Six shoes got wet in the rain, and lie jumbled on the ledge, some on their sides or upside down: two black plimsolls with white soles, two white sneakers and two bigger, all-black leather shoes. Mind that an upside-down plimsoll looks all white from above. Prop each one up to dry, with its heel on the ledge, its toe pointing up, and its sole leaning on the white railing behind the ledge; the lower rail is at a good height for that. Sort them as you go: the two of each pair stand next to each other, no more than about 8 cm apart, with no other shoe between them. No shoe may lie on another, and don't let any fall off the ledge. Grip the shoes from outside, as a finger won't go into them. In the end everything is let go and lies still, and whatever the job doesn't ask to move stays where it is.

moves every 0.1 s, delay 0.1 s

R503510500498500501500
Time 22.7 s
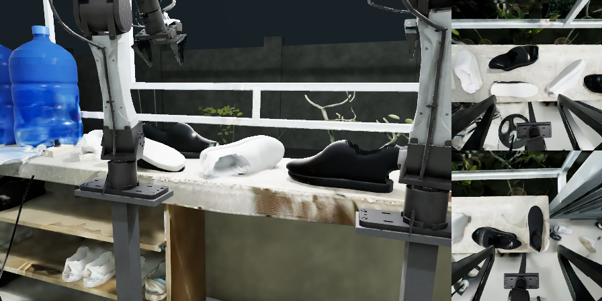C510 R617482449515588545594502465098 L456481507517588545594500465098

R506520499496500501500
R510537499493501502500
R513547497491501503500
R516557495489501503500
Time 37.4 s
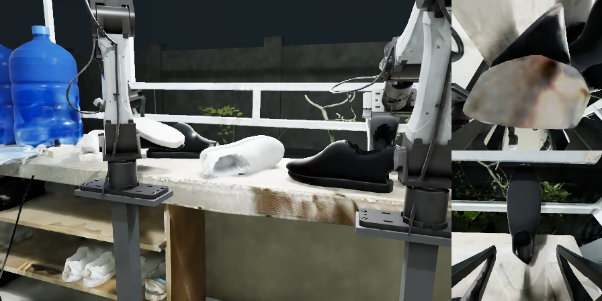C510 R612518488529549582595497468095 L431526509535594500546482587053

L500484504506500501490
L499486504506500501490
L500490503504500501490
L500496502
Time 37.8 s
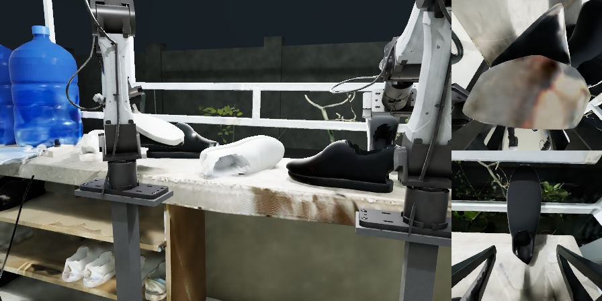C510 R612518488529549582595497468095 L431523510534594504546480586053

hold
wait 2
R495495497501500506500 L505497500505504499490
R490491493502499513500 L508495500510509499490
R482482489505498523500 L516490499518516499490
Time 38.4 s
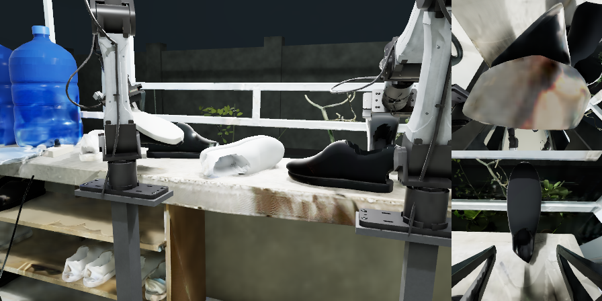C510 R611518487528551581595500468095 L431521510533594506548477585053

R475473489509496532500 L522490497522522499490
R470466489511496539500 L528491495525527499490
R465462491512496543500 L530491495527529500490
R461459493512495545500 L531492494528530501490
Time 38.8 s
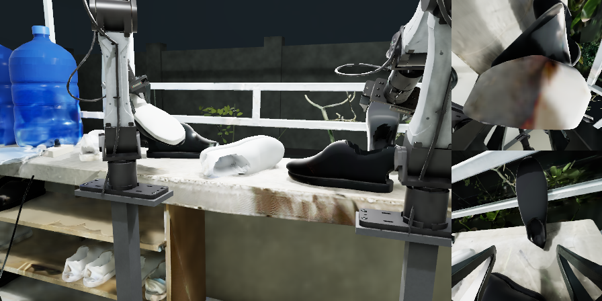C510 R604514480510554583591529470095 L436516511533591524564459565053

R461457494512495546500 L532492494529531501490
R460456494511494547500 L532493494529531502490
R459458493510494547500 L533494494530531503490
R458461493509494548500 L534494494530530504490
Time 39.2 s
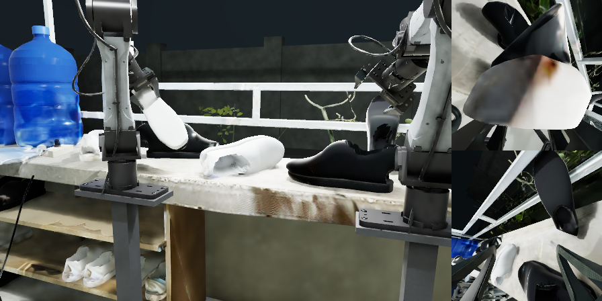C510 R592503477485543589569569478095 L445511510539581544581447526053

R458467492507493548500 L534494493530530505490
R461479493503493545500 L534495493530529506490
R462485495500492541500 L534495493530529507490
R470490497498494533500 L537495492531528507490
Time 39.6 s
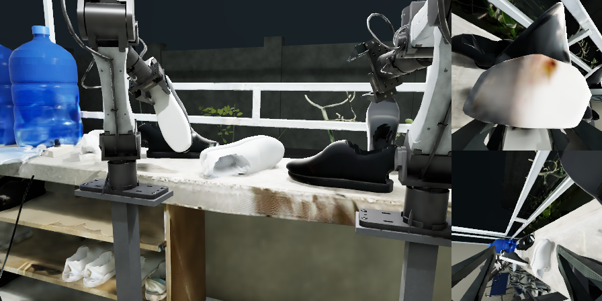C510 R582491475467520592535594492095 L454506509547566558587454482053

R477493499497495526500 L539495491531527507490
R486497500497497517500 L541496489531525508490
R492500500497498510500 L543496488531524509490
R495501500498499505500 L543498489531523510490
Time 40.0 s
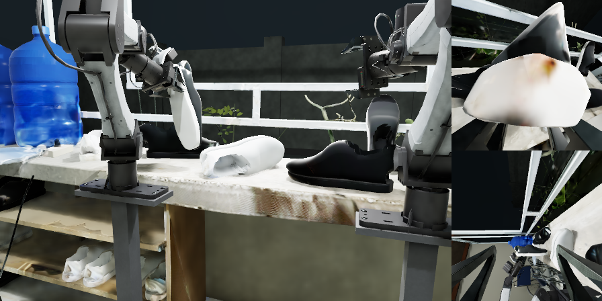C510 R575488475459511591511599492095 L467501507559547565580477444053

R496500500 L541499490531521510490
R496500500 L539502492531518511490
R497500501 L538503492532516512490
R498500501 L537504494533514513490
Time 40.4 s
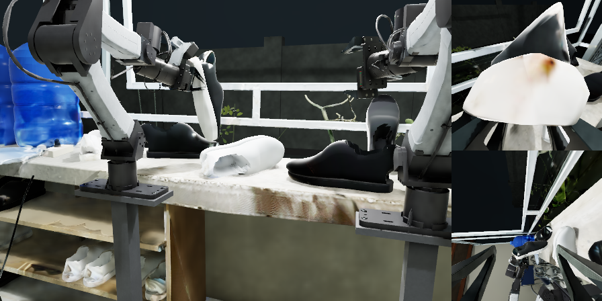C510 R575488475459511590508599491095 L483496503574527561561509422053

L537504495534513513490
L538505497535513513490
L539509497535512513490
L540510496535512513490
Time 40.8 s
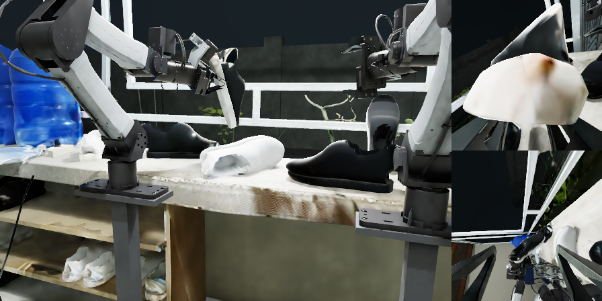C510 R574488475458511590508599491095 L498492500585511551541546422053

L541510496536512512490
L542509496537513510490
L544508495538513509490
L551505491538515507490
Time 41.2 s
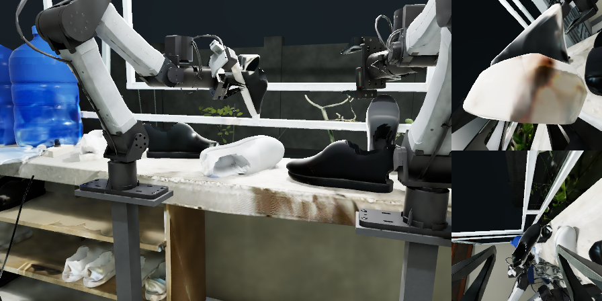C510 R574488475458511590508599491095 L514493497593502537523576439053

L559496489540518504490
L567488489539519500490
L571488488536519498490
L566493491530517497490
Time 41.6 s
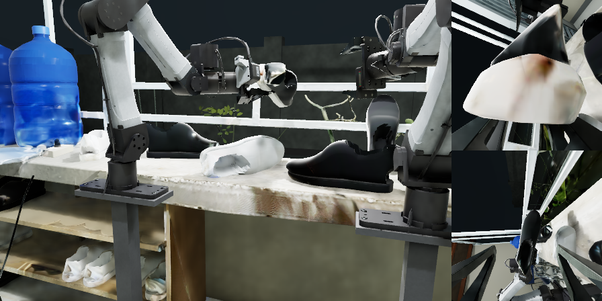C510 R574488475458511590508599491095 L535493493599497514508594466053

L559496495525515496490
L544496499519511496490
L534495500515508496490
L519495501510505496490
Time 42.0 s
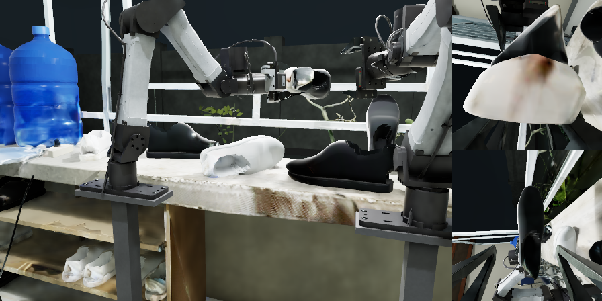C510 R574488475458511590508599491095 L553493491600495495505599486053

L510496502507502496490
L504498503504499497490
L503498504503498498490
L503498505503498498490
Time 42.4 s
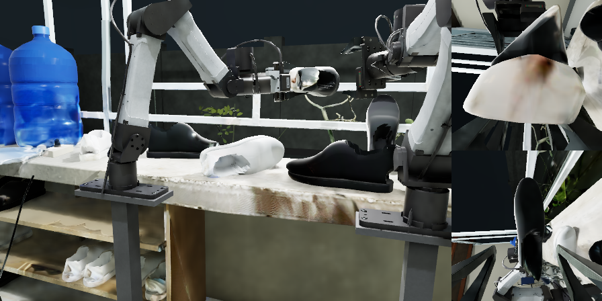C510 R574488475458511590508599491095 L556493490599494490505599491053

L503497505503498498490
L502498505502498498490
L501499504
L501500503
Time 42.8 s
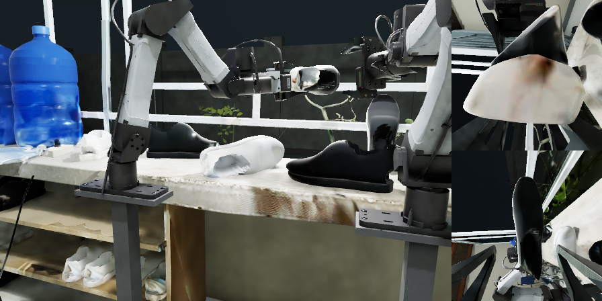C510 R574488475458511590508599491095 L557492491599493490507600493053

L501500503
L500499502
L500499502
hold
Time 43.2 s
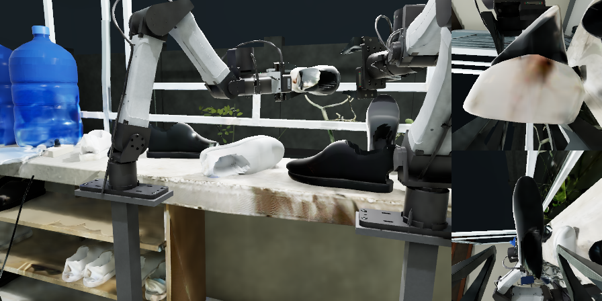C510 R574488475458511590508599491095 L557492491599492490507600493053

hold
hold
R498506505503499498500
R496512511505498497500
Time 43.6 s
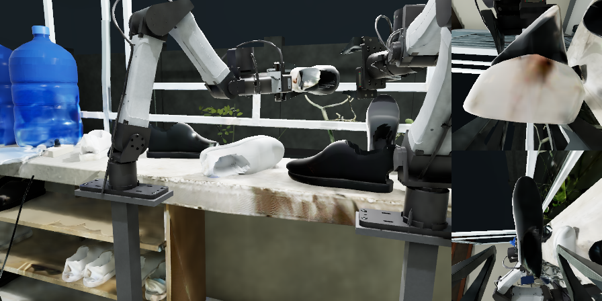C510 R574488475458510590509599493095 L557492491599492491507600493053

R492518517
R490521521497500500500
R488514528497501500500
R489508535498503500500
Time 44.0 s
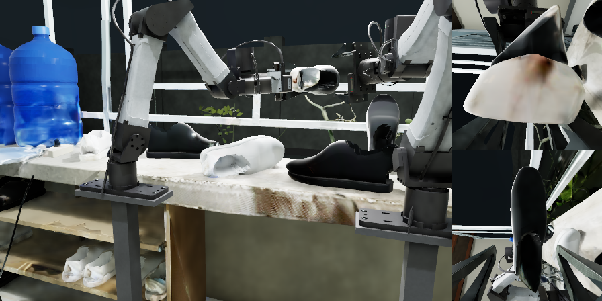C510 R570491481453508588511599497095 L557492491599492491507600493053

R491500538500505500500
R492493538502505500500
R497493528502506500500
R501493520501506500500
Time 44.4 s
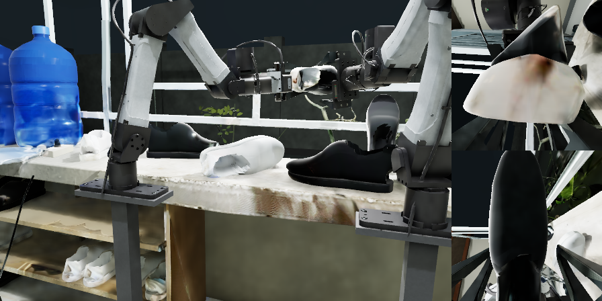C510 R564495491452510587512599495095 L557492491599492491507600493053

R505492512501505501500
R506491509502504501500
R506493506501504501500
R506493505501504501500
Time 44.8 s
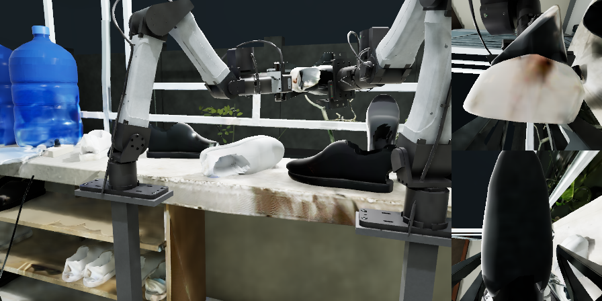C510 R563495494454510588512599495095 L557492491599492491507600493053

R505493505501504501500
R505493505501503501500
R504494504
R503497502
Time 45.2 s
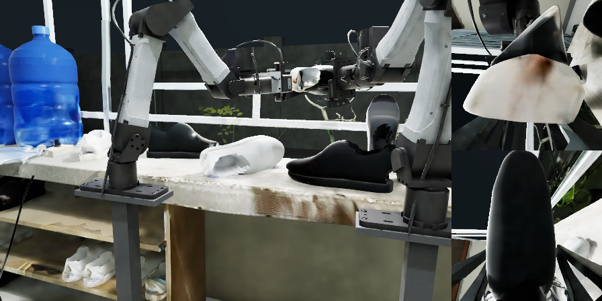C510 R564493495455509589512599496095 L557492491599492491507600493053

R502499501
hold
hold
hold
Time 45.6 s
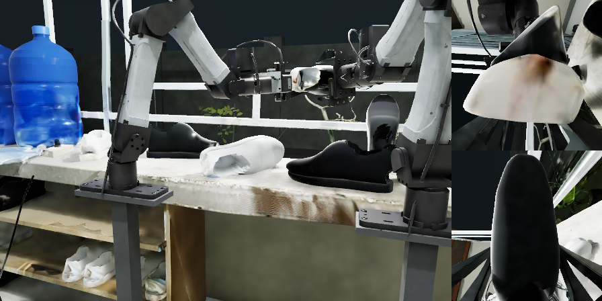C510 R564493495456508590511599496095 L557492491599492491507600494053

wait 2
R501501500500500500460
R501501500500500500460
R500501500500500500460
R500501500500500500460
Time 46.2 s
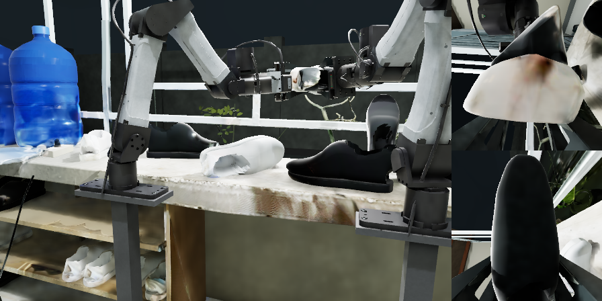C510 R564493496456508590511599496057 L557492491599492491507600493053

R500501500500500500460
R500501500500500500460
R500501500500500500460
hold
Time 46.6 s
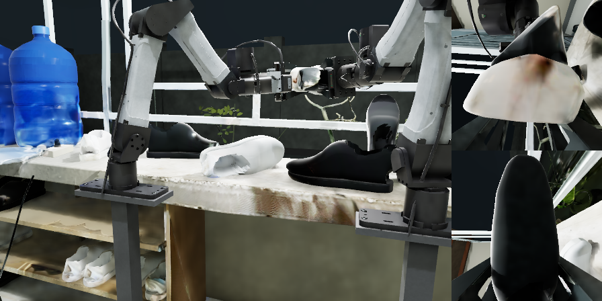C510 R564493496456508590511599496055 L557492491599492491507600493053

hold
L500500500500500500540
L500500500500500500540
L500501500500500500537
R500494498 L499507499498500502508
